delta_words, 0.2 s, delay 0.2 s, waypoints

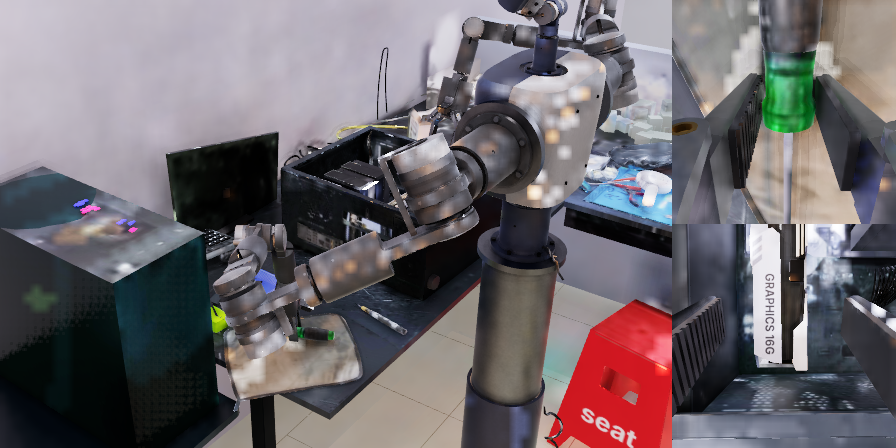R 287 959 2188, -24 93 -29, -77 -1 63, 61. L -96 1191 1661, 5 94 34, -15 35 -93, 29. Camera 1222, 0 48 88, 100 0 0

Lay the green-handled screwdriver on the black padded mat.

R right 2 down 4 tipaway 0 open 1 L right 1 down 4 near 1 tipaway 0 open 15
